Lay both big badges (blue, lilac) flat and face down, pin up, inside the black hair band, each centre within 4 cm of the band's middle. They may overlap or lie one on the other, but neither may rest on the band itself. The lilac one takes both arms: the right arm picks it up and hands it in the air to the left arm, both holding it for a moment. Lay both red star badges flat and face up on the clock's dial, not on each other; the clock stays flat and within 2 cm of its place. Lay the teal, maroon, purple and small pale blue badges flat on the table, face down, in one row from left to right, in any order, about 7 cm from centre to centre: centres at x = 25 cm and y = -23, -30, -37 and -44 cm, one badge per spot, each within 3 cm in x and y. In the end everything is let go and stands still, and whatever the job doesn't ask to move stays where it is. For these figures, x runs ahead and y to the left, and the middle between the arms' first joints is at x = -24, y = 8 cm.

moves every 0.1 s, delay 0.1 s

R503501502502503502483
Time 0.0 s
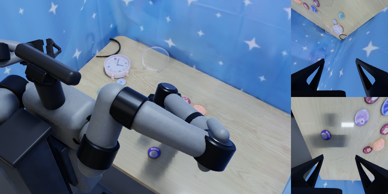C551 R524764425501600499557501582090e538676351 L416710468541564565410541516090e359724379

R507502505505506503483
R513504509508510506491
R515507509510512508500
R523509513511514508500e499498494
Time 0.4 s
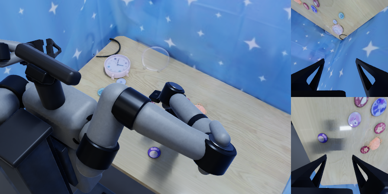C551 R527763430494599511565495576072e539677349 L416710468541564565410541516090e359724379

R528513514510515509500e500499498
R532510519510514508500
R530508523511512507500
R521510514507509505500
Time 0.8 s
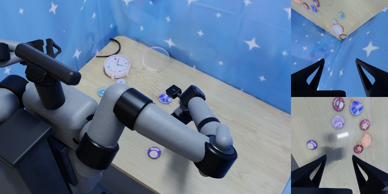C551 R539766437487595528579493561072e539678348 L416710468541564565410541516090e359724379

R518514512507509507500
R521514519509511508500
R521512515507509505500
R517516513507509506500
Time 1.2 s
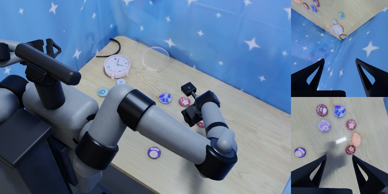C551 R548771442485591539586493550072e540683349 L416710468541564565410541516090e359724379

R519518518509510508500
R519517514507509506500
R513518509506509506500
R509517512508509506500
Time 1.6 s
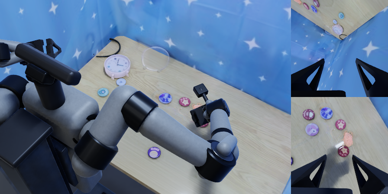C551 R553776448481584550591496540072e541689351 L416710468541564565410541516090e359724379

R512517510507509505500
R506514504504506504500
R503512504503504504500
R504510504503504503500
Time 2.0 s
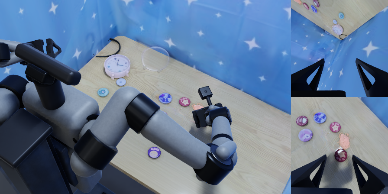C551 R557781451482580558595498533072e541695352 L416710468541564565410541516090e359724379

R504511503503504503500
R502511502502503502500
R503509502502503502500
R502506502501502501500
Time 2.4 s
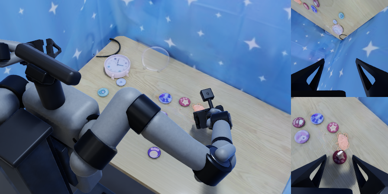C551 R558784452482577561595499530072e540698352 L416710468541564565410541516090e359724379

R502505501
R502507501
R502508500
R501508500
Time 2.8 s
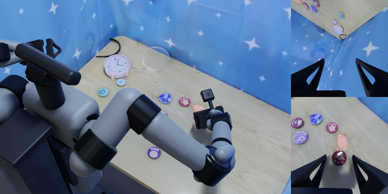C551 R558785452481577561596500529072e540699353 L416710468541564565410541516090e359724379

R501505500
R502503500
R503502500
R503502500
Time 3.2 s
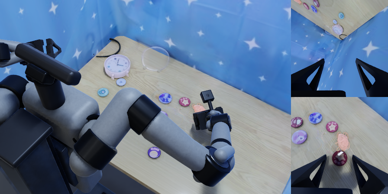C551 R558786452481577561596500529072e540700353 L416710468541564565410541516090e359724379

R502502500
hold
hold
hold
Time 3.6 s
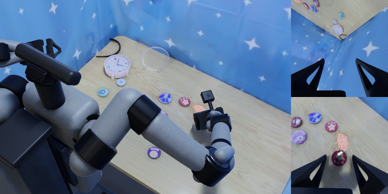C551 R558786452482577561596500528072e540700353 L416710468541564565410541516090e359724379

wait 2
R500507500
R499513499
R498515498
R497512499
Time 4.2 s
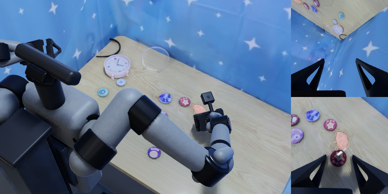C551 R558790452482577561596500528072e540702354 L416710468541564565410541516090e359724379

R499507500
R499504501
R500503500
R500502500
